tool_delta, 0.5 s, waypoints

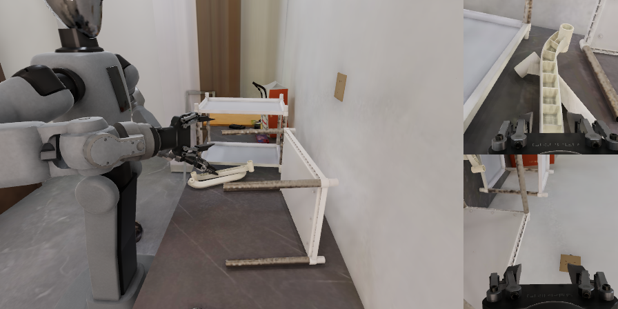R -52 221 637, 66 15 73, 3 -98 17, 61. L -77 609 1150, 88 47 -6, 2 -17 -98, 46. Camera 646, 0 41 91, 100 0 0

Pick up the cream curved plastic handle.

R500500500500500500501 L498501518500500500501
